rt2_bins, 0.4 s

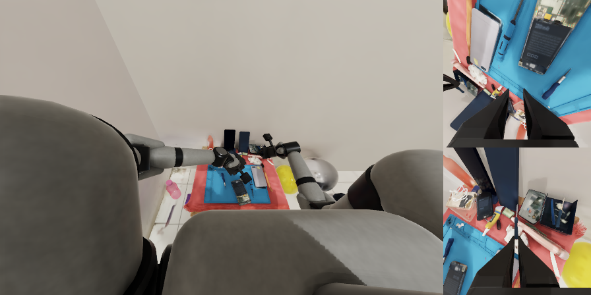R 599 -183 77, 52 44 -73, 40 -88 -25, 6. L 464 -27 84, 23 -24 -94, -48 82 -33, 25. Base. Camera 64 61 667, 71 0 -71, 0 -100 0

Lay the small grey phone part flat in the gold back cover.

0 149 101 120 102 116 109 253 120 120 117 151 146 109 182 128 128 128
